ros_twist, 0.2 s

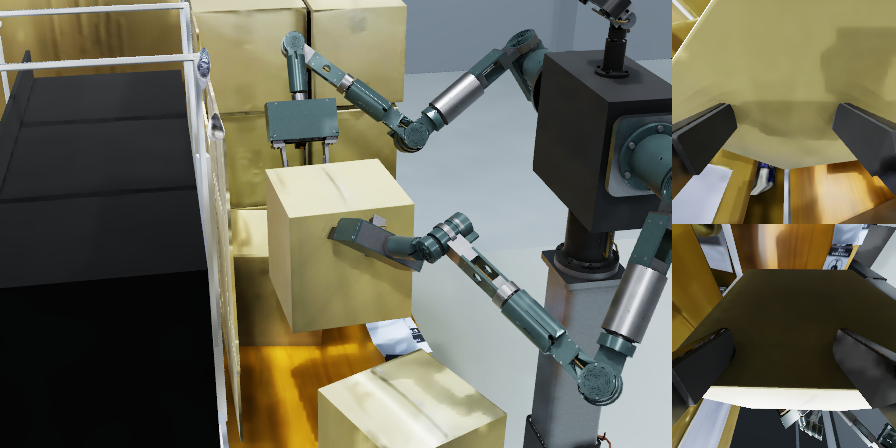R 573 -209 520, -1 46 -89, -100 -6 -2, 80. L 528 70 489, 28 -88 -38, -85 -4 -53, 80. Camera 860 1659 1354, -16 -88 -45, -98 19 0

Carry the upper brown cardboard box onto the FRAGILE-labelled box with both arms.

right_twist: {linear: {x: -0.063, y: 0.253, z: -0.017}, angular: {x: 0.39, y: 0.00, z: -0.05}}
right_gripper: {position: 0.080}
left_twist: {linear: {x: -0.046, y: 0.262, z: 0.003}, angular: {x: 0.05, y: -0.01, z: -0.06}}
left_gripper: {position: 0.080}
